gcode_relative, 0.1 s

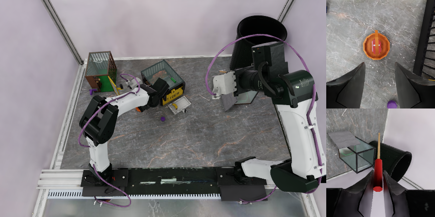R 267 -235 401, 65 33 -69, 68 16 72, 14. L 365 142 79, 55 46 -70, 68 -73 7, 46. Camera -176 1 949, 50 4 -86, 0 -100 -4

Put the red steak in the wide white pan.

T1 G91 G1 X-0.6 Y-0.4 Z0.8 A0.1 B-0.2 C-0.2 S0.0
T2 G91 G1 X4.2 Y2.7 Z-3.1 A-0.1 B-0.2 C0.1 S29.0
